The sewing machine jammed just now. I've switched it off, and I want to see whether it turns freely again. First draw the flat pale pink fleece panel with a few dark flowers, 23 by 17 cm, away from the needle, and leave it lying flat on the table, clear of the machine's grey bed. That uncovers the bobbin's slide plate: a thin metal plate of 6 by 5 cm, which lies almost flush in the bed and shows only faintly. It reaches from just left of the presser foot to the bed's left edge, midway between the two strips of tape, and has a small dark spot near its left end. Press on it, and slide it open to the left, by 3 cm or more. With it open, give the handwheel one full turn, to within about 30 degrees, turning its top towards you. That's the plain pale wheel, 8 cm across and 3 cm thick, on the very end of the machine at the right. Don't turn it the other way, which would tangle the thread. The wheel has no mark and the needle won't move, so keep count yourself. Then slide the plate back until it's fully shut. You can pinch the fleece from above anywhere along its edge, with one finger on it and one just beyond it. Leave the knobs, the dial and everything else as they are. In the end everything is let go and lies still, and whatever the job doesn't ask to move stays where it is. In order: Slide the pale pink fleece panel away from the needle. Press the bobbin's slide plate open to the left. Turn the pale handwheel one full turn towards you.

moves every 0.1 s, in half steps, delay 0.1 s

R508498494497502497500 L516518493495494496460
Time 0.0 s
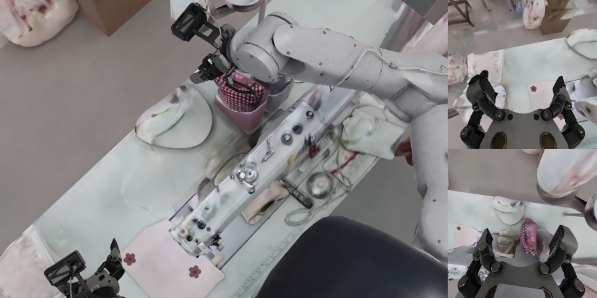C576 R493740357455584532559501580121e594712327 L426765255453558566582501557121e506762159

R516496485494506495500 L534536487490486494460
R526490475491508492500 L564562484485478490467
R534488466489510488500e513456509 L583578479480472486486
R537486466489512488500e518442510 L595586478479472482495
R540482471490512487500 L595584478480472483500
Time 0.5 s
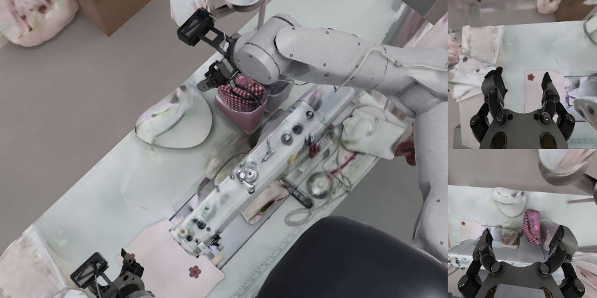C576 R500739350465590526566504575121e596706328 L440781249445571544567505574076e518761159

R540482471489512488500 L587594482480476486500
R539482470489512488500 L581602485482480484500
R532484478492510491500 L559586490486488488500
R524486487495506493500 L538566496491494492500
R514492493 L517536496495496496500
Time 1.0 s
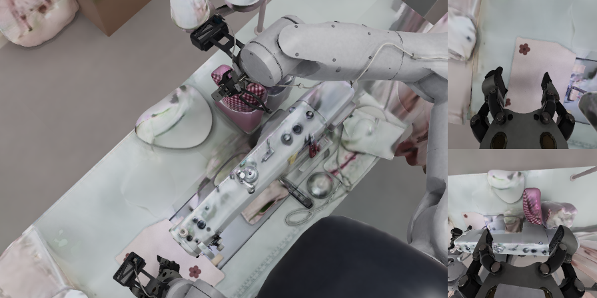C576 R508736342476595520573504568121e599694329 L455802245447581525554510584076e530758161

R504496498 L508512499
hold
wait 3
L503520500
L503542503
L500542500
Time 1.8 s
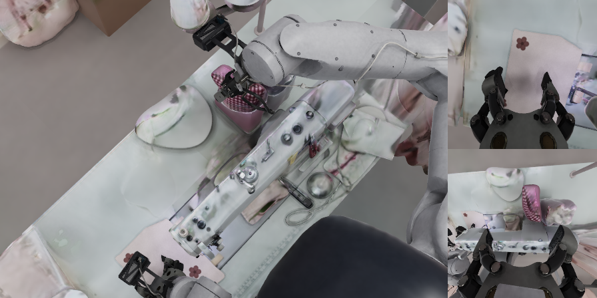C576 R509736342476595520573504568121e600692329 L457807246447581525554509584076e530758161

L496528499e482504493
L483516501500508500500e469508487
L480516502498516499500
L469514502496524499500
L458510506496532499500
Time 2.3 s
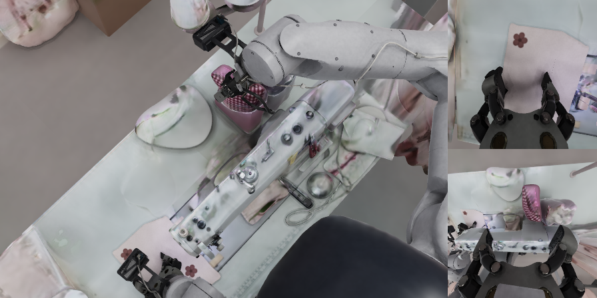C576 R509736342476595520573504568121e600692329 L453809249450581532563508577076e523760159

L450510510494534500500
L446510517496534502500
L447508525497534500500
L444510529497534500500
L445508534496534502500
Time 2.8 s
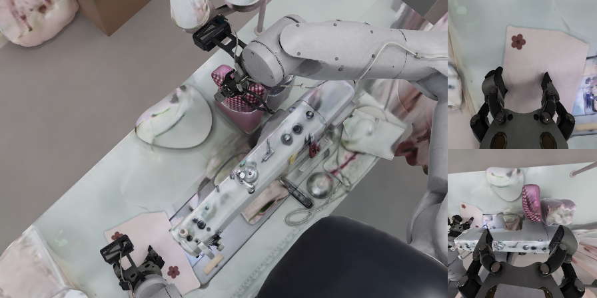C576 R509736342476595520573504568121e600692329 L442809257464580547586508551076e506761160

L446510538496534502500
L448508542497534500500
L447508544494532500500
L463508521496518502500
L469504524497518500500
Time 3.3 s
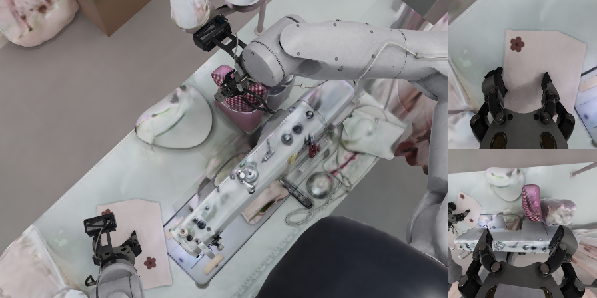C576 R509736342476595520573504568121e600692329 L432809269477580555596510526076e488760168

L466508542497530500500
L471506531497520500500
L472506529497520500500
L468508546497530500500
L471508531497518500500
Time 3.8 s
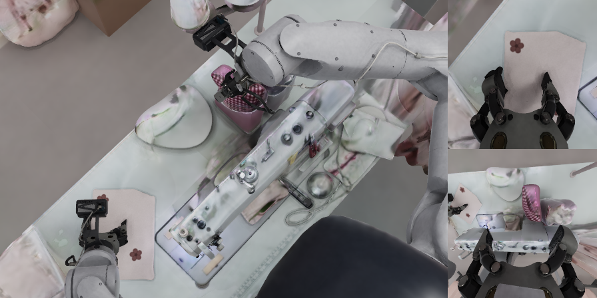C576 R509736342476595520573504568121e600692329 L425809280492580559600509501076e477755176

L479506516496512502500
L483508520497516500500
L485498514497510500500
L493486502
L506456492e489496482
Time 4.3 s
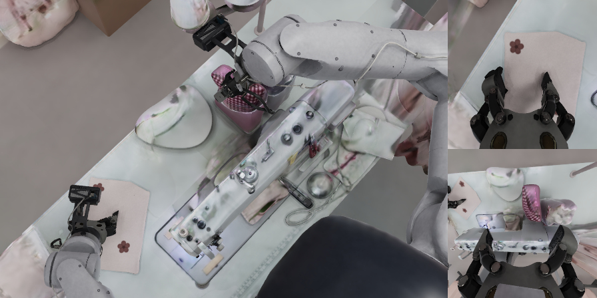C576 R509736342476595520573504568121e600692329 L422809284497582558599509492076e469751182

L515426489e489498470
L508450491
L503488500
L497504500
L497506503
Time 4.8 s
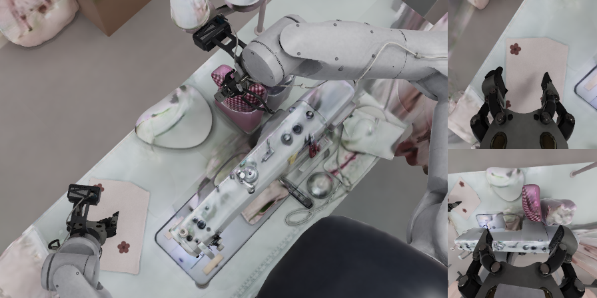C576 R509736342476595520573504568121e600692329 L424800282497581558599509492076e468751179

L500500500
L500500500
hold
hold
hold
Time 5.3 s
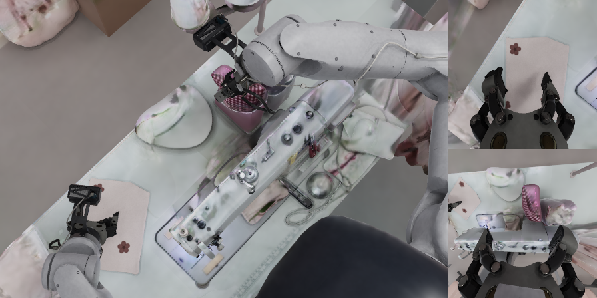C576 R509736342476595520573504568121e600691329 L424801283497581558599510492076e469751179

hold
hold
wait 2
R527498505494510498500 L509500489500492500540
R553498511487520494500 L518500479500486500540
R593494524479534490500 L536498465500478500533
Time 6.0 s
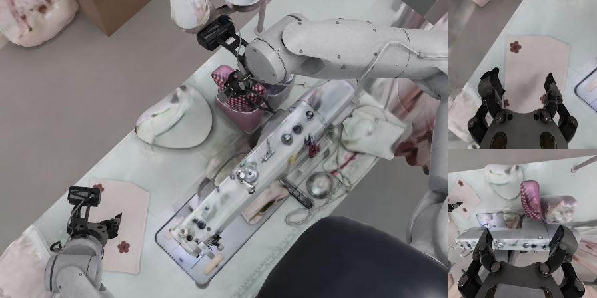C576 R514736342480597516578506563121e604688327 L426801280494581558600510497107e472753176

R617492529471546488500 L543498453500470500514
R629488537471550488500 L551500449500468500505
R629484537471550488500 L551498449500468500500
R626486537471550488500 L553498450503470500500
R625488541474552488500 L553498450503470500500
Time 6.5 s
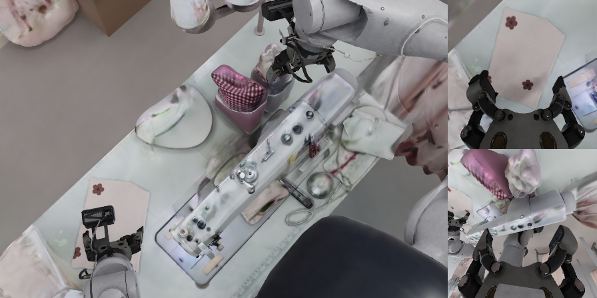C576 R545736347494599490597509523121e619675321 L436801268476581553596511527120e487759164

R611498542478556489500 L551500449500468500500
R600506543481558489500 L553498450500468500500
R580518539483560489500 L557498452501470498500
R564526542489562488500e455418475 L556500453501470498500
R565530550493564484500e439426482 L555504455500470497500
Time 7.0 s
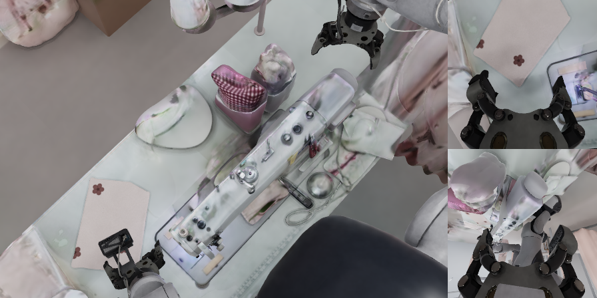C576 R566739354490596473595501470121e620662314 L447801254460581543583512555120e504760155

R563534549494562482500 L556508456500472497500
R554546541493556481500 L555522466501482498500
R548554536490552478500 L555538476501492498500
R526560519487528473500e389512531 L543538484
R503564505485504471500e385534536 L533532489
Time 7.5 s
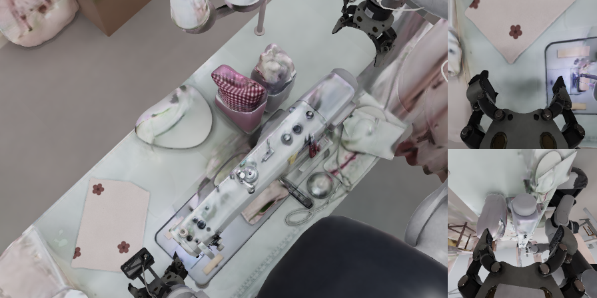C576 R576750363491595469570484431121e604655315 L459807246454581537574511567120e517758149

R494540498490496484500 L517516496
R503516500498498493500 L507506498
R502502504
hold
hold
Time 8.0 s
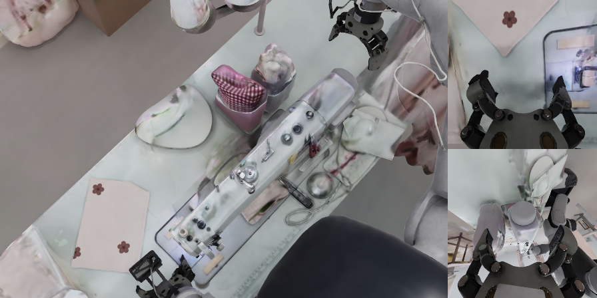C576 R576755363498593465570476433121e592658319 L461809245455581537574511566120e519758147

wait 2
R498506499500498497479 L502506501
R498512496498498496479 L503512503
R498522493494498495487 L506516500
R499530492491498492500e444524510 L507516498
R499536489491496492500e437524506 L505514497
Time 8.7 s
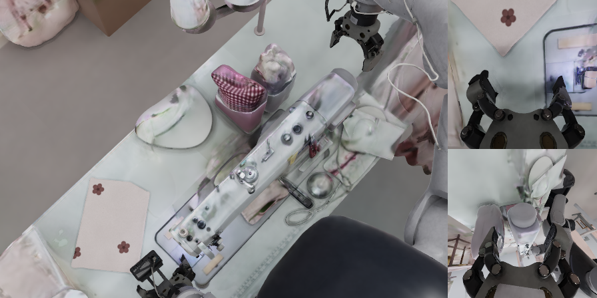C576 R574759361500592461570472434101e589661320 L461811245454581537574511567120e519758147

R506536490493496489500 L507514495
R505534488495498493500 L502516488
R502532486 L497518482
R500532484498498499500e466512500 L489516472
R503532481e460514497 L480516462
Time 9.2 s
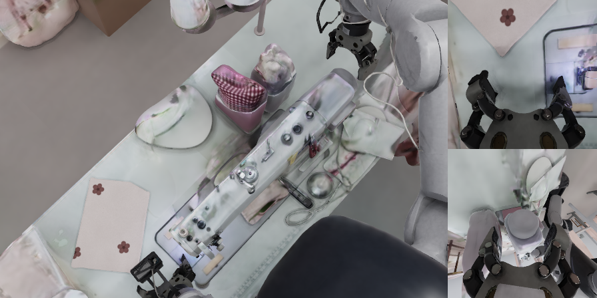C576 R574768359504591458570468437101e581665322 L460811245454580539574510567121e519757146

R510528485498498493500 L477516459
R508524488 L477516459
R502518491 L482516463
R499512492e477506496 L488516468494500498500
R500506494e477504496 L494516476
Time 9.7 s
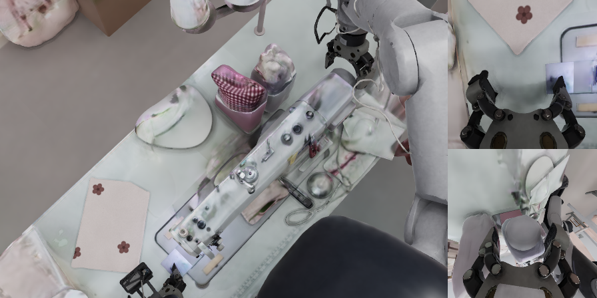C576 R575773356506590458570466437101e576668322 L455811239454580539574510567121e518756142

R505502497 L500516482
L503516484
L503516487
L503516487
L503516487
L503516487
L503516487
R500500500502502501460 L503516487
R500500500500502503460 L503516487
